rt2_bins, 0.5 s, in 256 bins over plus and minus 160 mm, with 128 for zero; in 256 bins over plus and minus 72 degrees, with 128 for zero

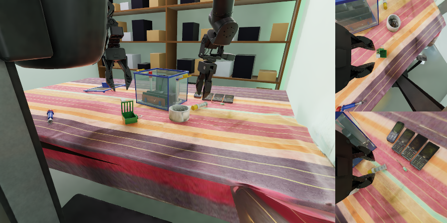R 493 -319 68, 3 12 -99, -81 -58 -9, 46. L 256 -9 135, -25 -25 -94, -69 72 0, 46. Camera -361 -415 321, 88 28 -38, 31 -95 0

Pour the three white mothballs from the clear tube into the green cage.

0 129 128 127 119 130 158 128 128 128 128 128 128 128 129
